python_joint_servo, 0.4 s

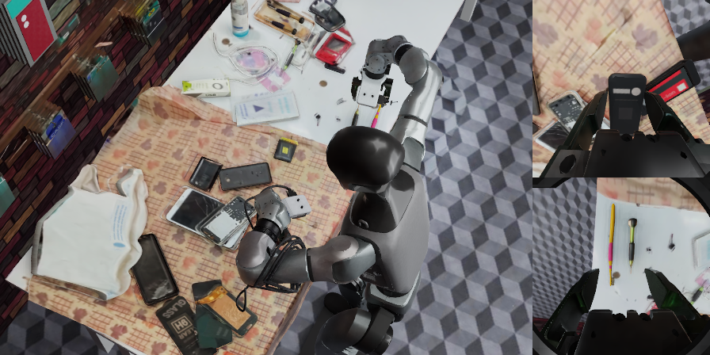R joints -59 -102 86 33 15 -50 56, 167 -387 100, -1 8 -100, 98 18 0, 65. L joints -87 46 -87 -23 -9 44 -64, 210 38 45, -11 -11 -99, -78 63 1, 52. Camera -142 765 1684, 24 -45 -86, -88 -47 0
right.servo_j([-1.031, -1.787, 1.495, 0.575, 0.264, -0.874, 0.971])
right.gripper.move(0.065)
left.servo_j([-1.510, 0.796, -1.515, -0.394, -0.163, 0.767, -1.117])
left.gripper.move(0.052)

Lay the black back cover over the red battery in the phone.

left.servo_j([-1.558, 0.799, -1.618, -0.449, -0.050, 0.503, -1.172])
left.gripper.move(0.040)
